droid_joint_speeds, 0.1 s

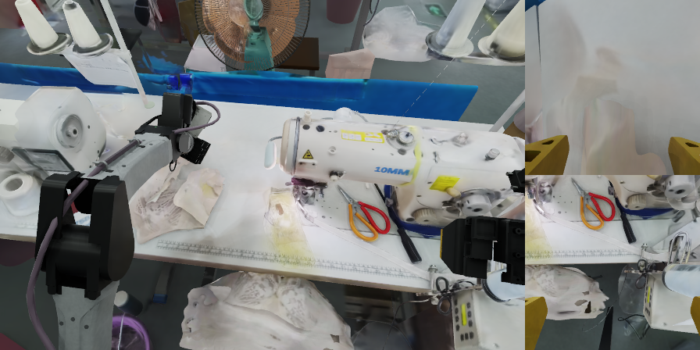R joints -13 76 98 -83 -6 -11, 274 -276 322, 50 -1 -87, -1 -100 1, 94. L joints 0 137 110 -21 -10 24, 616 265 71, 65 19 -73, -18 -90 -40, 65. Camera 94 -8 670, 59 7 -80, 13 -99 0

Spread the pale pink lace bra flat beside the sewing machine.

[0.00, 0.00, 0.00, 0.00, 0.00, 0.00, 0.00, 0.04, 0.01, 0.08, -0.06, 0.04, 0.00, 0.30]
